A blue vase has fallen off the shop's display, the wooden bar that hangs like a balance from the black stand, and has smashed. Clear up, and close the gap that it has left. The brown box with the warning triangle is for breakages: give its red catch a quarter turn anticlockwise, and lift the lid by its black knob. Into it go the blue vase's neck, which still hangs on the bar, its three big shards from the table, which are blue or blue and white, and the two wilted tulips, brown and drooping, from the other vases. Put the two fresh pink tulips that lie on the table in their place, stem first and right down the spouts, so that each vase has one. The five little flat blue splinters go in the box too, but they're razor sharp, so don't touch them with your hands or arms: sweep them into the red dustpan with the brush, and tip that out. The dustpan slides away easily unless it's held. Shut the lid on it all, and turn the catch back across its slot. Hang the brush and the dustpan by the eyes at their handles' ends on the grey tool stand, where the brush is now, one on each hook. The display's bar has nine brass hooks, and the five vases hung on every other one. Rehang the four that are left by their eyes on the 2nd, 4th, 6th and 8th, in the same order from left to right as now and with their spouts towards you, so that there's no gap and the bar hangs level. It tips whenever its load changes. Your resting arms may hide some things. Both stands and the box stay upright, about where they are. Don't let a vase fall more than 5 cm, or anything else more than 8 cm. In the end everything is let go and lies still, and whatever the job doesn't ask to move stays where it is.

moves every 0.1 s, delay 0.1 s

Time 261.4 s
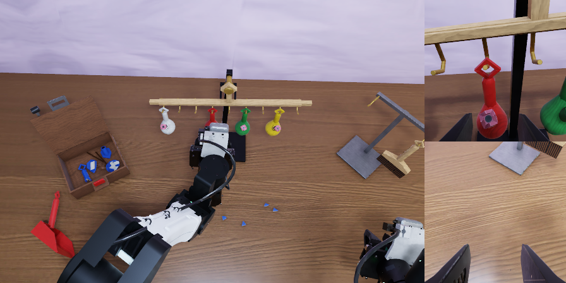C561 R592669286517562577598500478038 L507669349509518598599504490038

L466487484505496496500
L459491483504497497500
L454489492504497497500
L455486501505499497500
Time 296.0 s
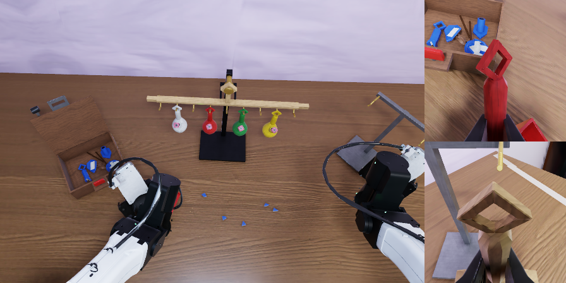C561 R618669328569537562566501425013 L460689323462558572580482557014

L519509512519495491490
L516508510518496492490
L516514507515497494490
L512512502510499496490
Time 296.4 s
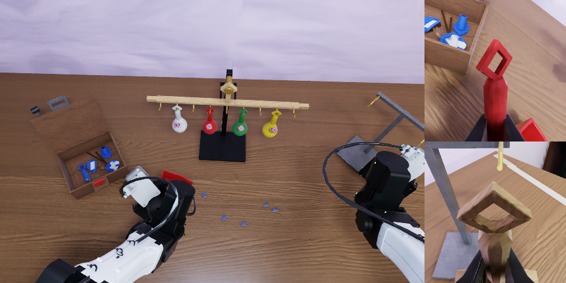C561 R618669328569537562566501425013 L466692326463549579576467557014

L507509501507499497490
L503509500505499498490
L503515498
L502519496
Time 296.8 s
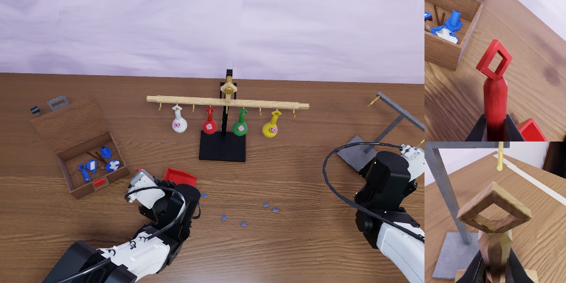C561 R618669328569537562566501425013 L467693328462545581573461556014

L502517495
L502516495
L502516495
L502515495
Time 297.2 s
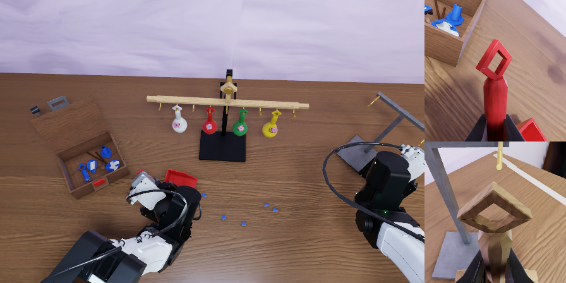C561 R618669328569537562566501425013 L467696328462545581573460556014

L502513494
L502510494
L502510494
L501510493
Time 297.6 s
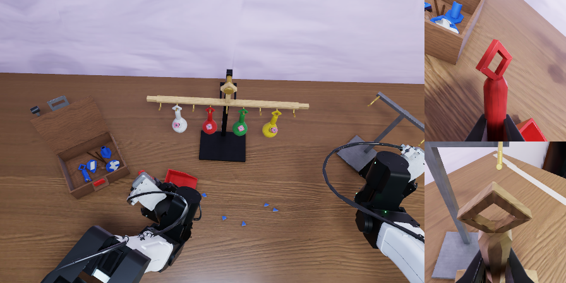C561 R618669328569537562566501425013 L468697328462544581572459556014

L501511493
L501509494
L501505497
hold
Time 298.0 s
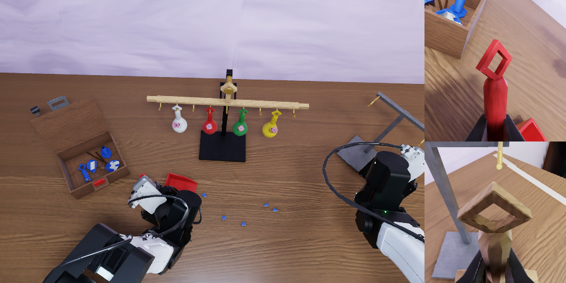C561 R618669328569537562566501425013 L468699327463545581573461556014

hold
hold
hold
R494502498501493499490 L501501500500501500535
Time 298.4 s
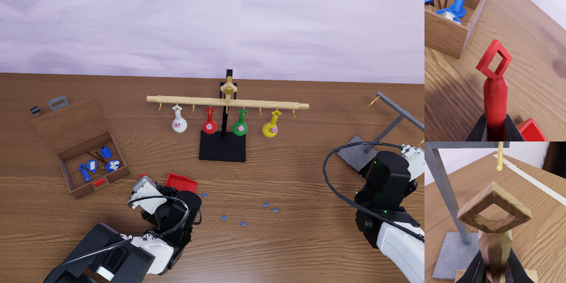C561 R618669328570537562566501425013 L468699326463545581573461555014

R487505495501486499490 L501501500500501500535
R479507492501479500490 L500501500500501500526
R474505492502474500490
R470500495504471500490
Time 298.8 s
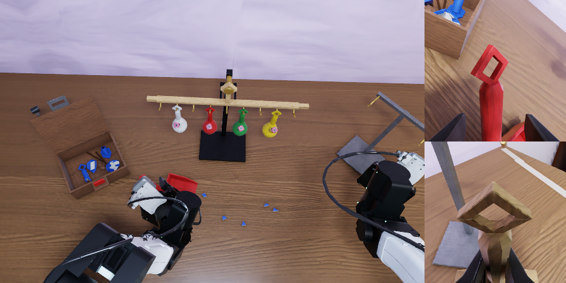C561 R615672325561538570575501434013 L468699327463544582573460555048

R468500497505469499490
R465502497504468499490 L499501500493498498500
R464502497504468499490 L498501499488495495500
R462501497505467499490 L499499500484494492500
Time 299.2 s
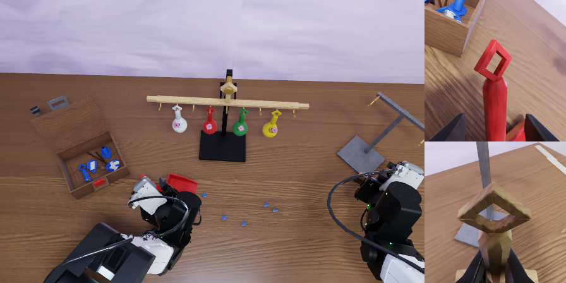C561 R609674323541538583589503455013 L468701326463549579574464557048

R462501495505467499490 L499495500483492490500
R461501494505467499490 L496498495481491489500
R460501493505467499490 L496503491479491490500
R459501493505466499490 L496503488478491489500
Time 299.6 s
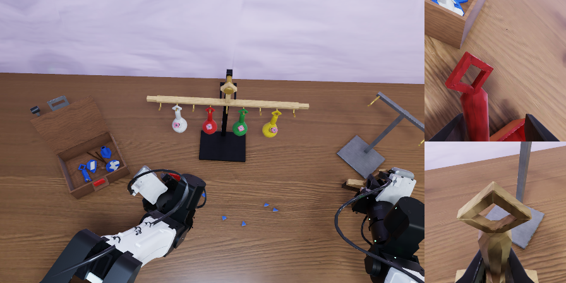C561 R602676322518537591598505479013 L469699328463563568566467567048

R459501491505466499490 L498502488479490489500
R458502490505466499490 L498501488479490488500
R457504488505466499490 L499502487479490489500
R457506487504466499490 L498505485478489489500
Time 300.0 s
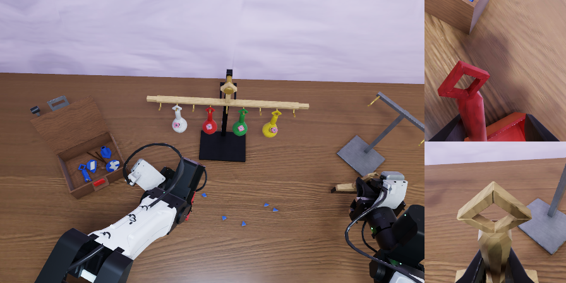C561 R594677321493534594600505506013 L470698329466578553558472577048

R458508485504466499490 L498505484478489488500
R458508484504466500490 L498504485479489488500
R458508483504465500490 L499502486480488487500
R459506483504465500490 L500501486480488487500
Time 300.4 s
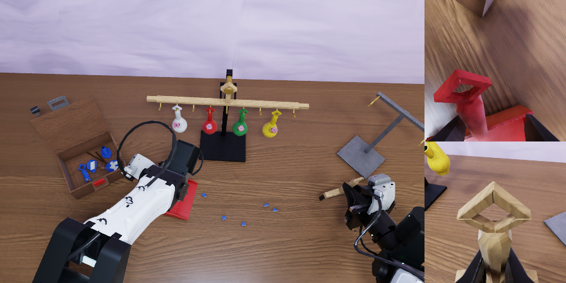C561 R585680318467533589594505533013 L470699328472589536548481586048

R460503484504466500490 L500500486480488487500
R460502483504466501490 L500500486481487487500
R459504481503466502490 L499500486481487487500
R459507478502466502490 L500500486481486486500
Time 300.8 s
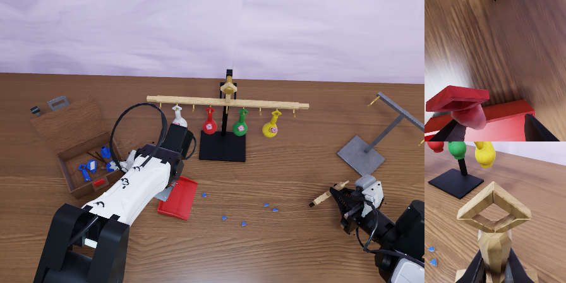C561 R577681317445531577582502557013 L470699328481596519537489592048

R459508476502466503490 L500499486481486486500
R458507475501466504490 L501498487486489490500
R458507473501466505490 L501497486490493494500
R467504475500474506490 L501497486492496497500
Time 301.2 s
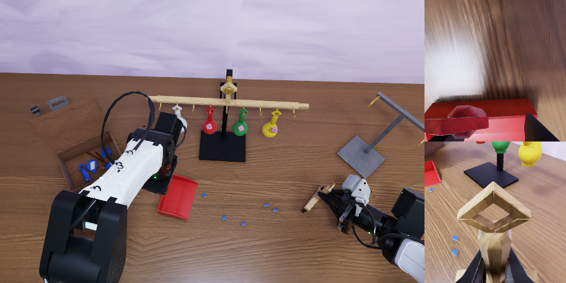C561 R569684315427532560563498578013 L471700327490599507528496596048

R469503473499477507490 L499496489494496498500
R470501473499479507490 L498496492495496499500
R470500475498479508490 L498496493496496500500
R475498477498484508490 L498496495497497500500
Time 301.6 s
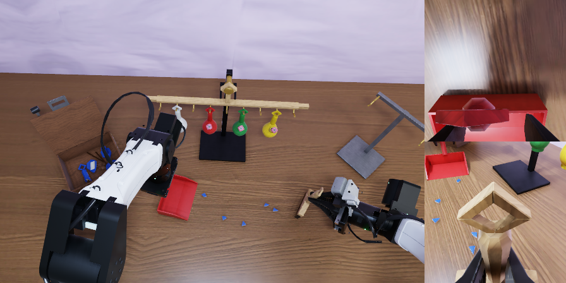C561 R564686313417534545546496589014 L471699326491600504526499596048

R478496478498486509490 L498498495498498500500
R479495478497487509490 L498499497
R479494481497487510490
R478494481497488510490
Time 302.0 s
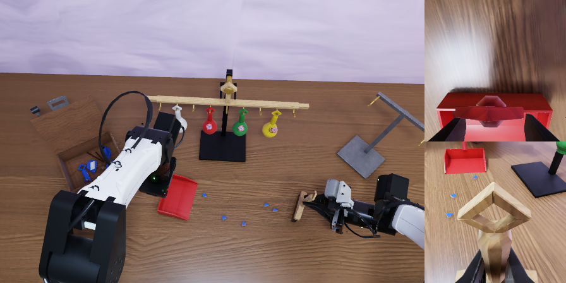C561 R561688311413534535535495593014 L470699325491600501524501597048

R478493480496488510490
R481492481496491510490
R485491484495494510490
R487490485495497510490
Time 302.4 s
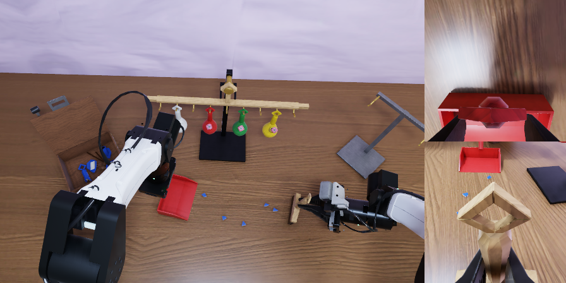C561 R558689309410534527526494596014 L470699325491600501524501597048

R488490487494498510490
R489490488494499510490
R489490489494499510490
R491491490495499509490
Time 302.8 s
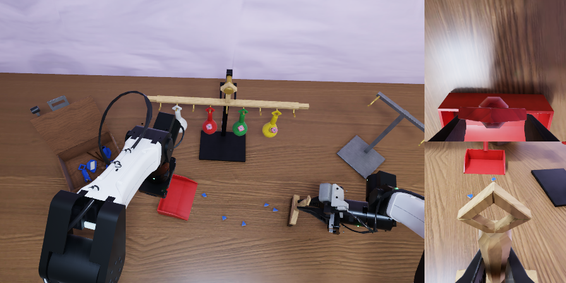C561 R557688308409532525525495597014 L470699325491600501524501597048

R493493492495500507490
R496496494496500505490
R498498496498500503490
R499500497
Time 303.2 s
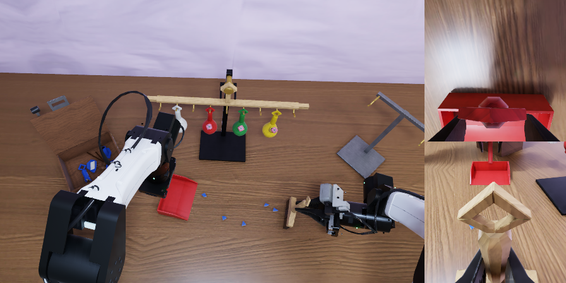C561 R556686306407527524525500597014 L470699325491600501524501597048

R499501498
R500502499
hold
hold
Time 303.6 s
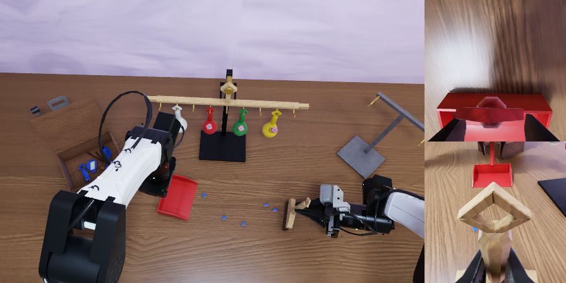C561 R555686306407526524525501597014 L470699325491600502524501597048

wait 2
L499504499
L499507499
L499509499
L498511497
L497513497
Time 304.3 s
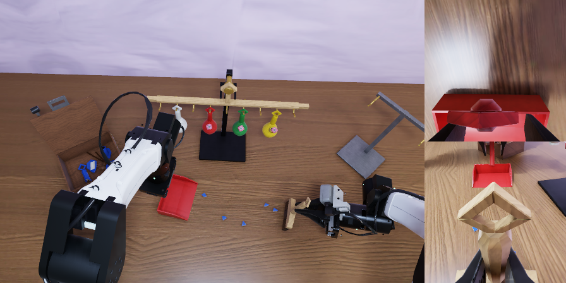C561 R555686306407526524525500597014 L471700326491600503524499597048

L497515496
L497513496
L497511496
L498509496497501501500
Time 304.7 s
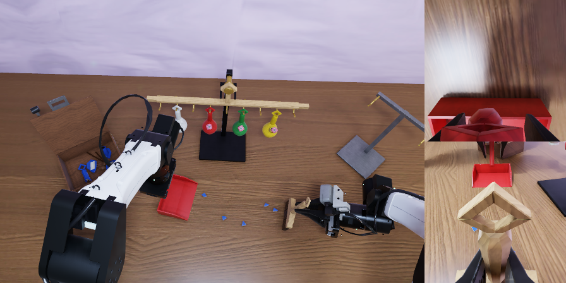C561 R555686306407526524525500597014 L470701326492600504524498597048

L498509496497501501500
L498509495497501501500
L498509495497501501460
L498508495497501501460
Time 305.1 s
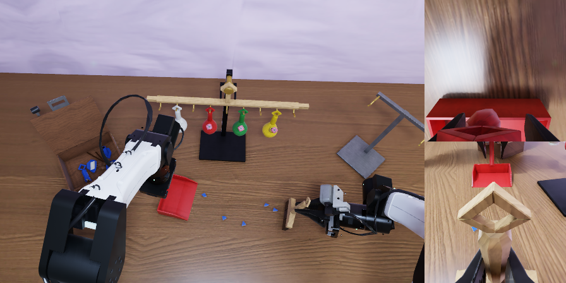C561 R555686306407526524525500597014 L470702326492600504525498597028

L498506496497501501472
L498505497498500501486
L498505497498500501487
L498505497498500501487
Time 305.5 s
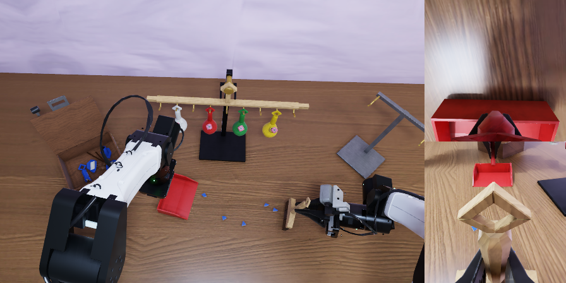C561 R555686306407527524525500597014 L470702325491600503526499597014

L498505497
L498505497
L498505497
L498505497
L498505497
L498505497
L498505497
L498505497
L498506498498499499490
L497508499497499497490
L497509500496500495490
L498510500496500494490
L499510500497501496490
L500509500498501498490
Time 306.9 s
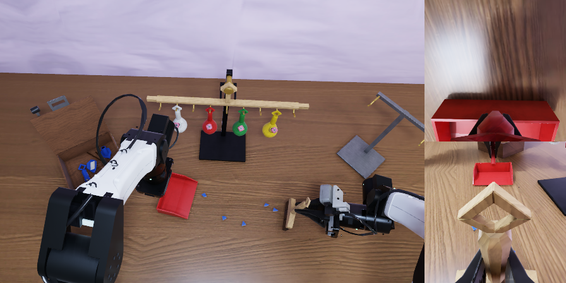C561 R555686306407527524525500597014 L469702326497600501525500597014

L500509500
L500509500
L500509500
L500509500
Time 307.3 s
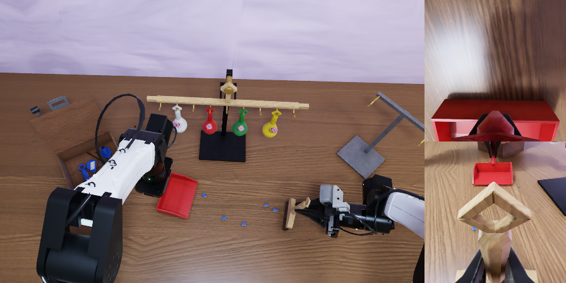C561 R555686306407527524525500597014 L470702326497600501526500597014

L500509500
L500509500
L500509499
L500509500
L500509500
L500509500
L500509500
L500509500
L500509500
L500509500
L500509500
L500509500
L501508499498500502490
L503507499499500503490
L503506499499500505490
L502504498500500506490
L502503498500500507490
L502502498500500507490
L501503498500499506490
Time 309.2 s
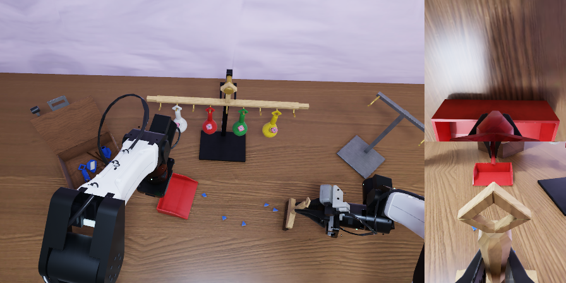C561 R555686306407527524525500597014 L470702325493600502526500596014

L500503498499499504490
L500503498499499503490
L500503498
L500503498
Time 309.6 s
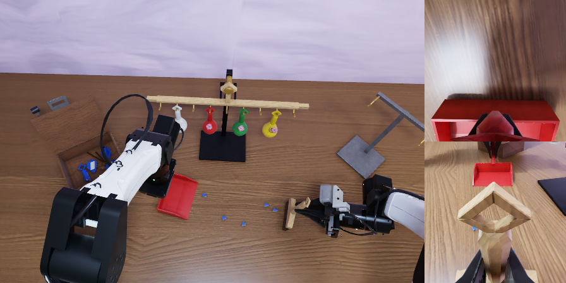C561 R555686306407527524525500597014 L470702325491600503526500596014

L500503498
L500503499
L500503499
R501509501 L499503499
R503518501500501499490 L499503499
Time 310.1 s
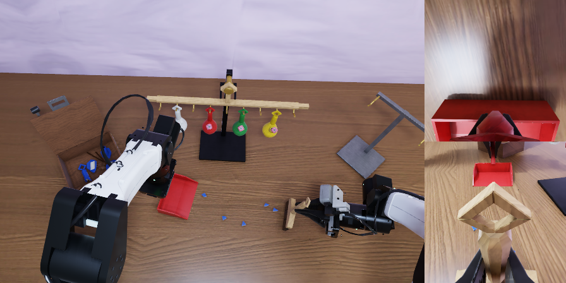C561 R555686306407527524525500597014 L470702325491600503526500597014

R503522501 L499503499
R502520500 L499503499
R501513500 L499503499
R501507500 L499503499
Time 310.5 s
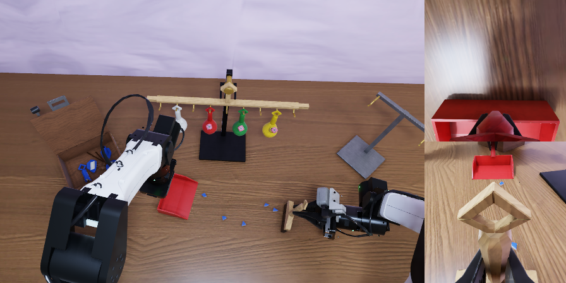C561 R556692306407527524525500597014 L470702325491600502526500597014

R501504500 L499503499
R501503499 L499503499
R501503499 L499503499
R500503499 L499503499
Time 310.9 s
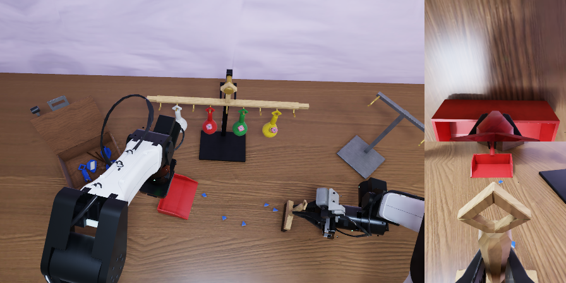C561 R556692306407527524525499597014 L470702325491600502526500597014

R492503502 L499503499
R484503505499499500490 L499503499
R478501508 L499503499
R474499509 L499503499
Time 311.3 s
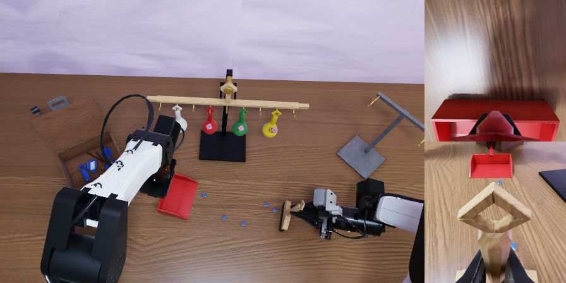C561 R552693307406526524524500597014 L470702325491600502526500597014

R475499508 L499503499
R476499509499502498490 L499503499
R477499509499503498490 L499503499
R477499509499503497490 L499503499
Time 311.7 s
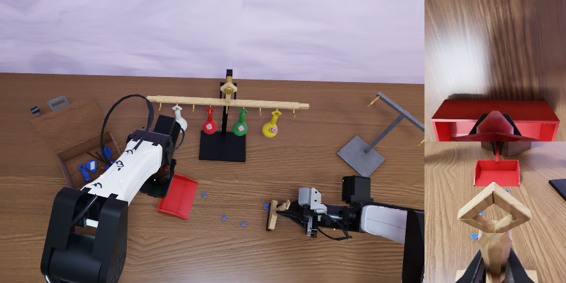C561 R544693307406525521522500598014 L470702325491600502526500597014

R477499508499504497490 L499503499
R476499508499504497490 L499503499
R476500507499505497490 L499503499
R476499508499505497490 L499503499
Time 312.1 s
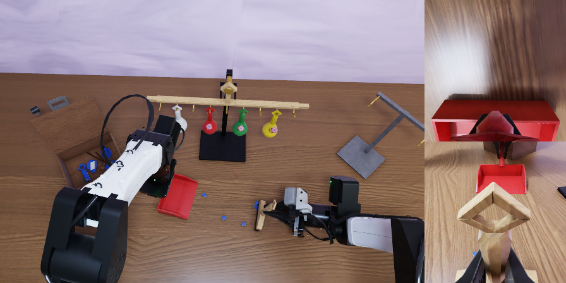C561 R535693307405526520521500598014 L470702325491600502526500597014

R476499510499505498490 L499503499
R477499512499505498490 L499503499
R477500514500505499490 L499503499
R477500514500505499490 L499503499
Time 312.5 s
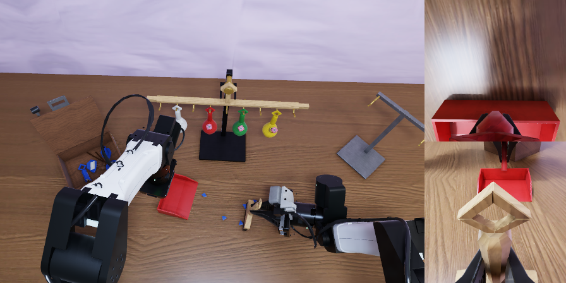C561 R527693308406527521522501598014 L470702325491600502526500597014

R476500514500504499490 L499503499
R476499515500505499490 L499503499
R476499516499505499490 L499503499
R476499516499505499490 L499503499
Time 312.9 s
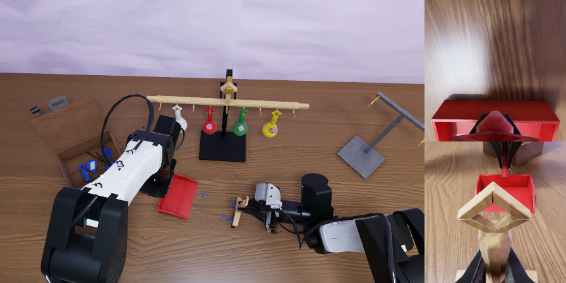C561 R520693310406527521522500598014 L470702325491600502526500597014

R476500516500505499490 L499503499
R475500516500504499490 L499503499
R475500516500504499490 L499503499
R475500516500504499490 L499503499
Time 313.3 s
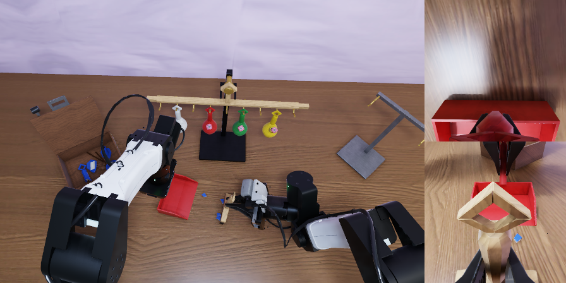C561 R512693313406528521522500598014 L470702325491600502526500597014

R476500515499504499490 L499503499
R476500515499504500490 L499503499
R475500514500504500490 L499503499
R474500513500504500490 L499503499
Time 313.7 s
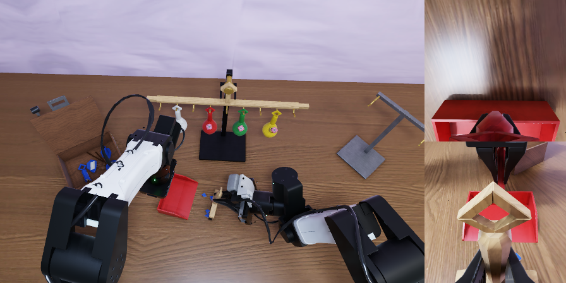C561 R504693316406528521522500598014 L470702325490600502526500597014

R474499512500504499490 L499503499
R475499512499504499490 L499503499
R477499512499504499490 L500503499
R478498511500504500490 L499503499
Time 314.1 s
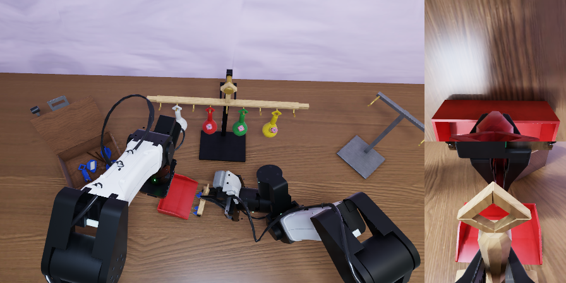C561 R496693318407529521522500597014 L470702325490600502526500597014

R479498510500503500490 L499503499
R481498509500503500490 L499503499
R484497509 L499503499
R489498507 L499503499
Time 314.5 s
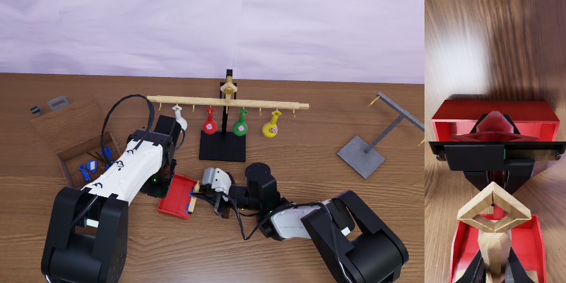C561 R491693319407529522523500597014 L470702325490600502526500597014

R489498506 L500503499
R488498506 L500503499
R487498506 L499503499
R486498506 L499503499
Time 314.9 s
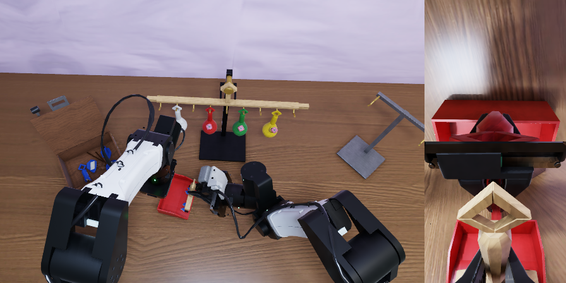C561 R489693320407529523524500597014 L470702325490599503526500597014

R488499505 L499503499
R490499504 L499503499
R493500503 L500503499
R495500503 L500503499
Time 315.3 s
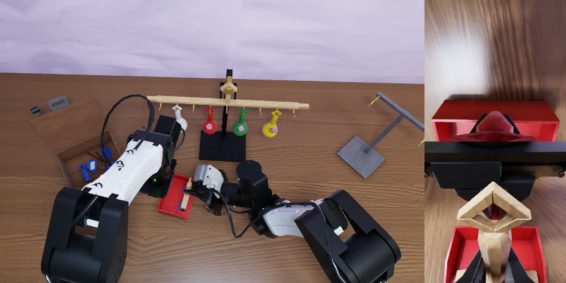C561 R487693321407529523524500597014 L470702325490599503526500597014

R495500503 L499503499
R495500503 L499503499
R496500503 L500503499
R498501502 L499503499
L499503499
